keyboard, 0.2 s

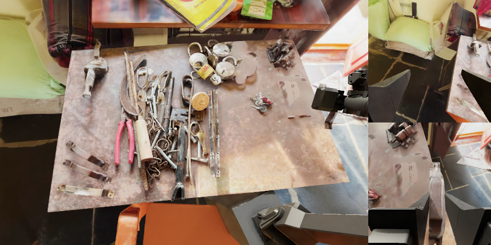R 461 488 248, 8 84 53, 99 1 -16, 19. L -477 288 -26, -32 64 70, 91 0 42, 86. Camera 564, 1 94 34, 100 -1 0

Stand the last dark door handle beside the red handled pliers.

R> d1 r2 x19
